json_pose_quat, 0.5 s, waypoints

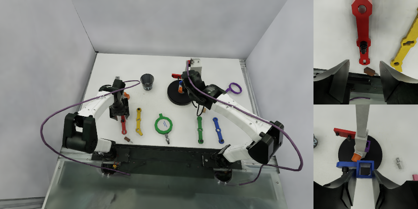R 337 -99 251, 87 1 -50, 6 -99 8, 28. L 202 267 71, 10 2 -99, 22 -98 0, 52. Camera -159 42 930, 47 3 -88, 6 -100 0
{"right": {"position": [0.337, -0.099, 0.251], "rotation": [0.021, 0.865, 0.046, 0.499], "gripper": 0.028}, "left": {"position": [0.202, 0.267, 0.071], "rotation": [0.004, -0.993, -0.108, -0.050], "gripper": 0.052}}

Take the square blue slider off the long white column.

{"right": {"position": [0.276, -0.116, 0.097], "rotation": [-0.021, 0.850, 0.053, 0.523], "gripper": 0.000}, "left": {"gripper": 0.053}}
